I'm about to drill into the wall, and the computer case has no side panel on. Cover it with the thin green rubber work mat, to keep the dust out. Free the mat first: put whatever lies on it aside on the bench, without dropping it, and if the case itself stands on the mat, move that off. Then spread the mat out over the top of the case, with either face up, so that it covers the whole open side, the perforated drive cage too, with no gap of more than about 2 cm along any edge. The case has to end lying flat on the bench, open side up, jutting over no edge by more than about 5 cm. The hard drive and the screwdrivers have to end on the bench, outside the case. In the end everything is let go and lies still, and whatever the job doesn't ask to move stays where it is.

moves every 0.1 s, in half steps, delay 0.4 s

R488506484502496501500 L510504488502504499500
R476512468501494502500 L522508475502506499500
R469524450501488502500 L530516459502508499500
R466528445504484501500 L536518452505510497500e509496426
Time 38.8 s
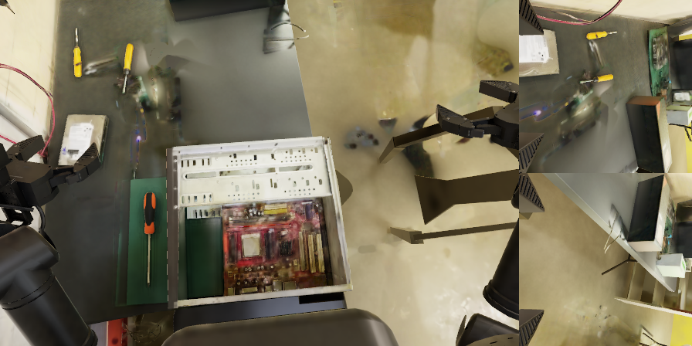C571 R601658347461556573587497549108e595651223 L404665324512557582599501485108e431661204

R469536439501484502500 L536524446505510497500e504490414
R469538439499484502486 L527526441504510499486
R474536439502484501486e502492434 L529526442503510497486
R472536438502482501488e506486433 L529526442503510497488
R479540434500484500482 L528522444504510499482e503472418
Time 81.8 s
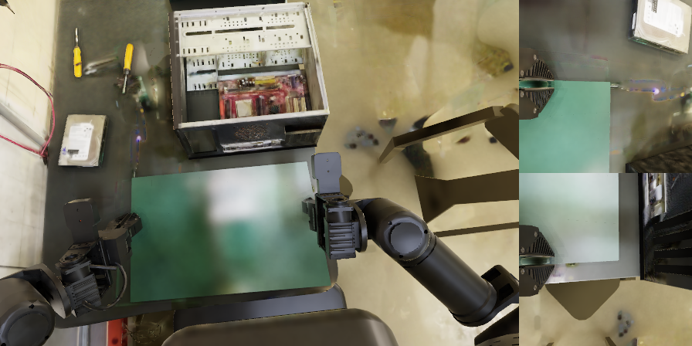C571 R534701298496593537600500509010e601647228 L425700287494585552599500511009e405644176

hold
hold
hold
R508484500508500500491 L508484500508500500491
R516470501514498502491 L516468501516500501491
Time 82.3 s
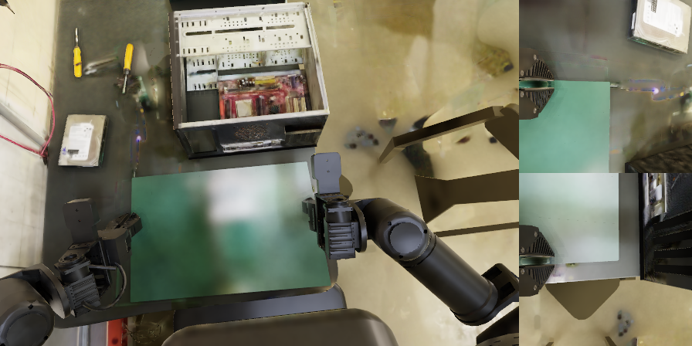C571 R534700298497592539600500509010e604645226 L425700288494584553599500511009e406642172

R532448497525500501491 L532446497527500501491
R543432496535500502491 L543432494535500502491
R546426490537500500491 L552430486535500500491
R549428489535502500491 L557432483534502499491
R545426494535500502491 L553430490534502499491
R546424499535500500491 L554428494534502497491
R540422513529502500491 L543426510528500497491
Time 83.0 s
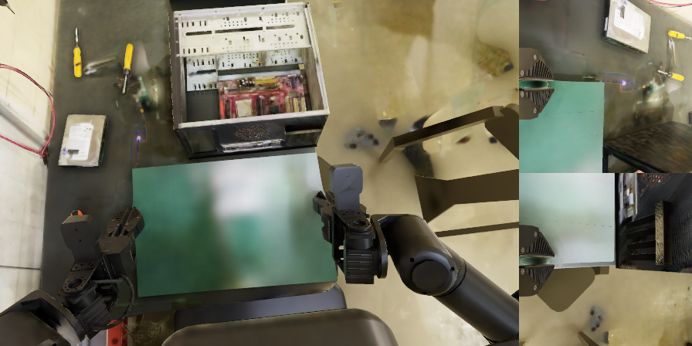C571 R542684299494578563600500509009e615636216 L433683288492565575599499511009e410635160

R532424526523500500491 L533426524523500498491
R520420554517500499491 L516422552519500499491
R512426566509500498491 L506428566509500498491
R499424585506500500491 L495422582
R494426594 L488420588504498501491
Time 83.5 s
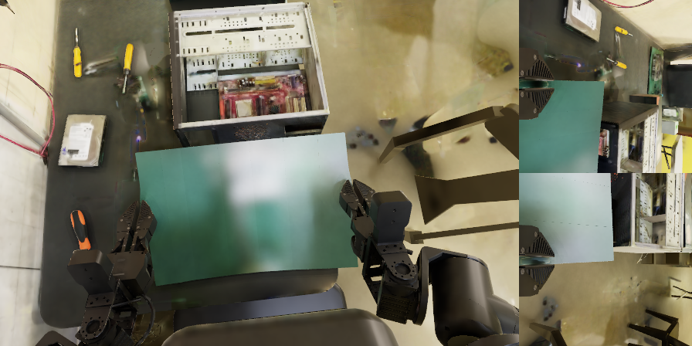C571 R550666302494559580600499509009e625623210 L442665290492544589599497510009e413632155

R489428597502500501491 L483422591
R489428597 L482420593504498501491
R489428597502500501491e466508607 L478426592502498501491
R488430594500500500491 L480426592502498501491
R488430592500500500491 L478428592500498500491
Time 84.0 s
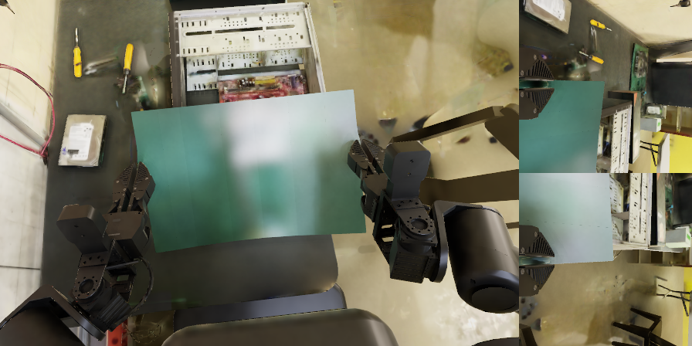C571 R549650322494560580600498509009e624623229 L442650310493545589599496510009e415648181

R488432592500502500491 L480430592
R489432590498502499491 L480430592500498500491e455454631
R489434590e467454586 L484436587496498499491e439436614
R491446585496500501491e475448574 L483450581494498500491
R495460576494500500491 L489462574494500500491
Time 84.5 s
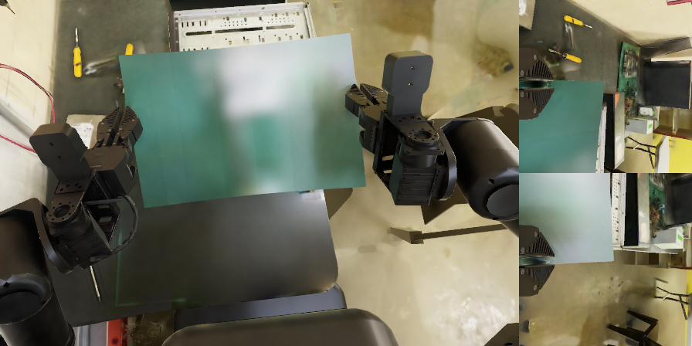C571 R547635344494562578600498510009e616621253 L438634331493547588599496510009e415653218

R496468565494500500491 L490470564494500500491e467442564
R496482565489500501491 L490484564487498501491e464434561
R496494572484500499491e464448554 L491496570483498501491
R499498548488502499491e482454534 L495498546487500501491
R504506543486502498491 L496510543486500498491
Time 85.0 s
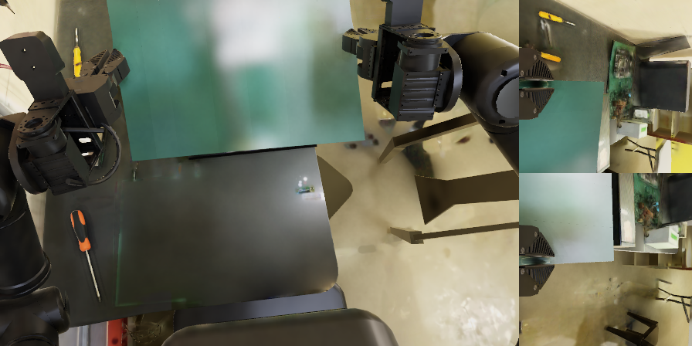C571 R544625362493567574599499511009e607612271 L436624349493552585599495511009e409641241

R504526553480500498491 L500528552478498498491e491442545
R506536560475500499491 L502536559474498497491e495432553
R505538557473500499491 L496538557473500501491
R506546552473500499491 L498546549473500499491
R504550545475502499491 L500550546476498497491
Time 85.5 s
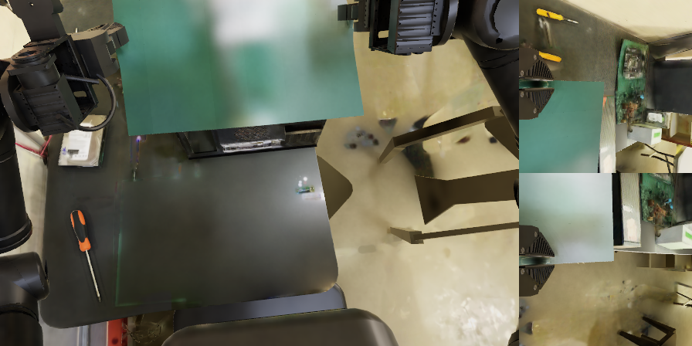C571 R544628374493576564599499511009e599603280 L436627361494564577599495512009e407629253

R505560526480502496491 L497562526480498498491
R504558509487502496491 L497562510485500500491e498484508
R504554501490502497491 L497556503490500499491e492492500
R504532501 L494530500493498502491
R504526501496500499491 L496524501496498501491
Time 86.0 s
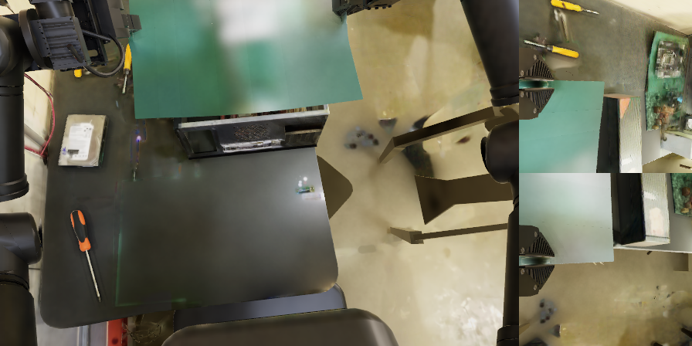C571 R544643386493589545599501512009e584593290 L436642373495579560599496513009e410617264

R504530501494500498491 L498524501496500499491
R502530501494500498491 L498530501
R502522501 L498526499496500501491
R502518501496500499491 L500522500
R500518500e491490504 L500516500496500501491
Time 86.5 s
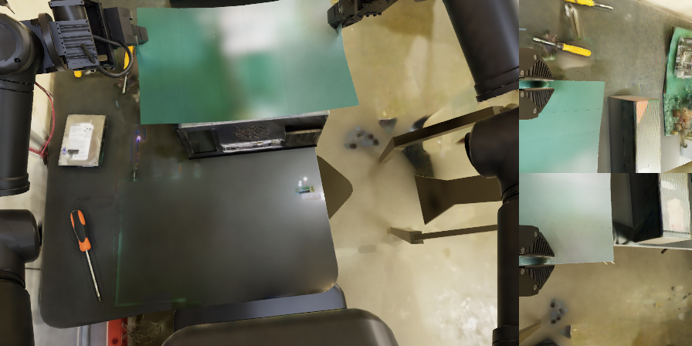C571 R544651386494591541599501512009e579592291 L436650373495582557599496513009e410616265

R501516498 L500514500
R502514499496500499491 L502514501496500499491
R500516500e487494502 L502514501
R500510500 L502510501
R500506500 L502504501
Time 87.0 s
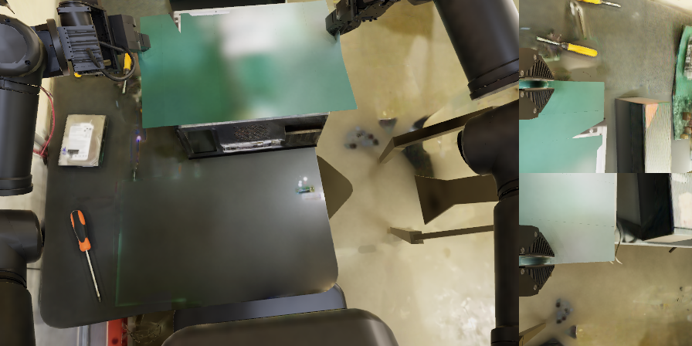C571 R544656386494592539599501512009e576591292 L435655373495584554599497514009e411616265

hold
hold
hold
hold
hold
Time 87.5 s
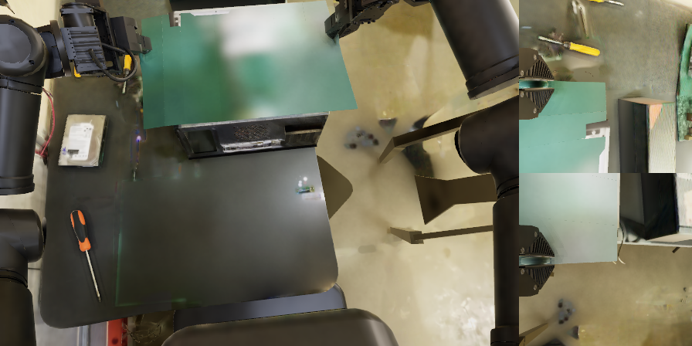C571 R544657386495593537599501512009e575590292 L435656373495584553599497514009e411616265

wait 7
R500500500500500500514 L500500500500500500514
R500500500500500500511 L500500500500500500511
R500500500500500500525 L500500500500500500525
R498498499500500500519 L500500500500500500519
R500494500500500500517 L500494500502500501517
R500488500502500501509 L498488499504500501509
R502474494506500502511 L495474495510500501511
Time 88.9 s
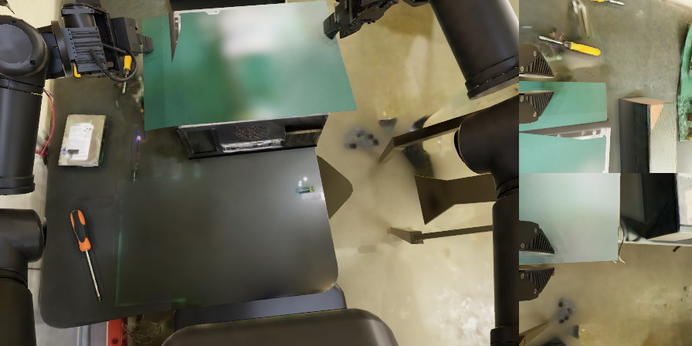C571 R545657386495593537599501511022e576590292 L435657373495585553599497514022e411617265

R505464491508500502508 L492464491514500502508
R512446480510500503505 L490444476520500504506
R515428469512498503500 L489426466526500503500
R508454479508498502500 L492452477516500502500
R502486494 L498486491
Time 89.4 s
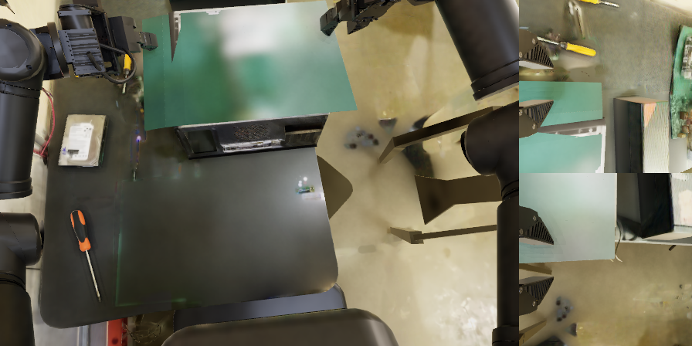C571 R546651385495591541599500511044e581592291 L435650372494580560599497514043e408619262

R497502497
hold
hold
hold
hold
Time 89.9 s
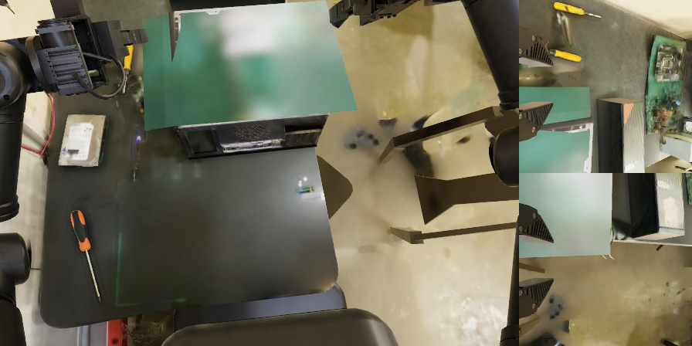C571 R548643382494589545599501511045e588594288 L433642369493574567599497514045e404622257

hold
hold
hold
hold
hold
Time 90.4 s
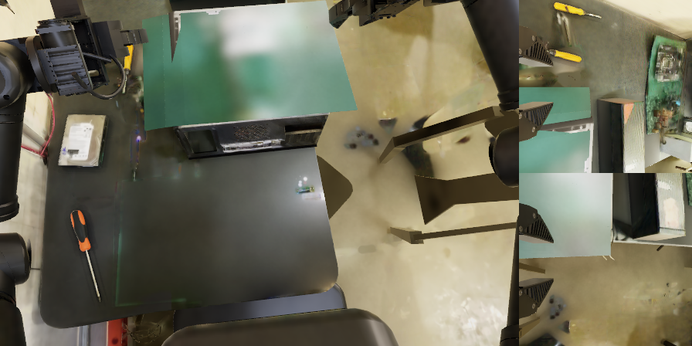C571 R548643382494589545599501511045e588594288 L433642368493574567599497514045e404622257

hold
hold
hold
hold
hold
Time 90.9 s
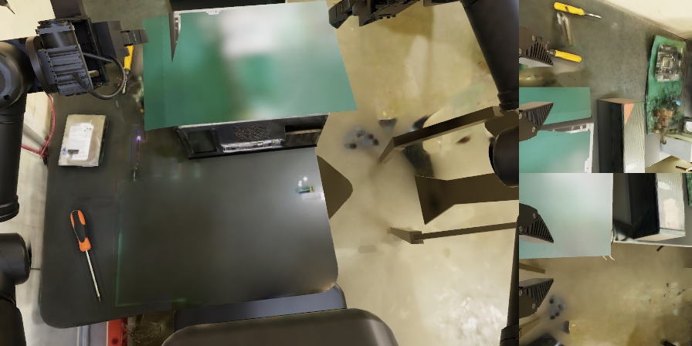C571 R548643382494589545599501511045e588594288 L433642368493574567599497513045e404622257

done
